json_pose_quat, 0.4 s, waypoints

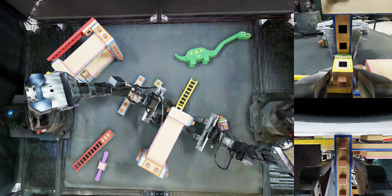R -16 -104 53, 46 87 -17, -89 46 0, 31. L 10 -56 54, -46 -87 -20, -88 47 -1, 30. Camera -6 5 862, 10 6 -99, 0 -100 -6
{"right": {"position": [-0.016, -0.104, 0.053], "rotation": [0.552, -0.395, 0.654, 0.335], "gripper": 0.031}, "left": {"position": [0.010, -0.056, 0.054], "rotation": [0.538, 0.396, -0.667, 0.330], "gripper": 0.030}}

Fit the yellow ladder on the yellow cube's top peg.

{"right": {"position": [-0.016, -0.105, 0.054], "rotation": [0.553, -0.396, 0.653, 0.334], "gripper": 0.000}, "left": {"position": [0.007, -0.056, 0.051], "rotation": [0.536, 0.398, -0.669, 0.327], "gripper": 0.054}}
